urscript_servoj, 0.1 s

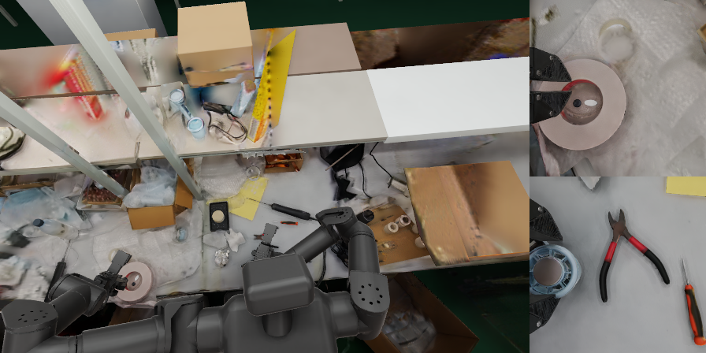R joints -63 -19 116 -125 -132 -51 -84, 226 11 48, 14 -3 -99, -38 -93 -3, 59. L joints -10 128 -68 -122 71 14 0, 179 601 139, 21 18 -96, -46 -85 -26, 13. Camera 51 12 1289, 42 -2 -91, -9 -100 -2
servoj([-1.1037, -0.3337, 2.0238, -2.1887, -2.3051, -0.8878, -1.4669]) # right
rq_move(116) # right
servoj([-0.1728, 2.2259, -1.1810, -2.1241, 1.2362, 0.2527, 0.0003]) # left
rq_move(225) # left

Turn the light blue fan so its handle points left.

servoj([-1.1107, -0.3305, 2.0364, -2.1828, -2.3135, -0.8891, -1.4518]) # right
rq_move(122) # right
rq_move(224) # left
